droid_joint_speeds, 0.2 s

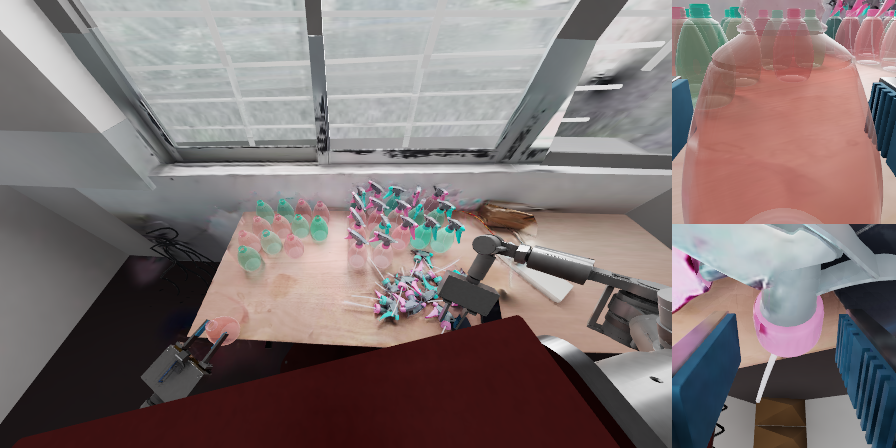R joints 129 -35 19 82 98 -82 -123, 125 -422 37, -47 37 -80, -63 -78 1, 39. L joints -48 -61 109 -75 6 -65 -9, 238 338 93, 77 -63 -1, -63 -77 0, 67. Torso joints 194. Base. Head -11 51. Camera 60 -15 754, 61 -12 -78, -20 -98 0

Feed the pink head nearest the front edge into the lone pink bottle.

[0.00, -0.03, -0.02, -0.02, -0.02, 0.00, -0.02, 0.48, 0.00, 0.00, 0.00, 0.00, 0.00, 0.00, 0.00, 0.19, 0.000, 0.000, 0.000, 0.00, 0.00, 0.00]
